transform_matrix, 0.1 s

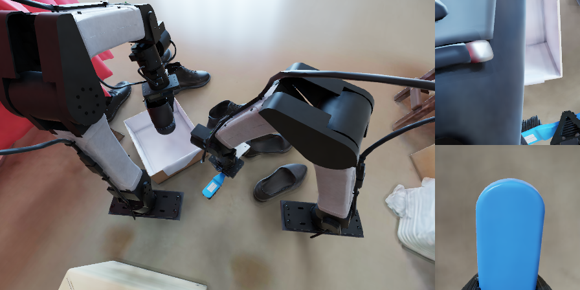R 150 17 83, 3 -8 -100, -56 -82 5, 22. L 277 210 258, -18 -12 -98, 41 -91 4, 8. Camera -77 14 714, 46 7 -89, 9 -100 -3
right matrix: 0.826 -0.564 0.028 0.150 -0.560 -0.825 -0.077 0.017 0.067 0.047 -0.997 0.083; gripper: 0.022
left matrix: 0.893 0.414 -0.177 0.277 0.398 -0.909 -0.121 0.210 -0.211 0.038 -0.977 0.258; gripper: 0.008

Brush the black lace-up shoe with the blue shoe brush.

right matrix: 0.819 -0.570 0.070 0.154 -0.569 -0.822 -0.034 0.026 0.077 -0.013 -0.997 0.046; gripper: 0.000
left matrix: 0.848 0.441 -0.295 0.249 0.423 -0.898 -0.126 0.212 -0.320 -0.018 -0.947 0.247; gripper: 0.000
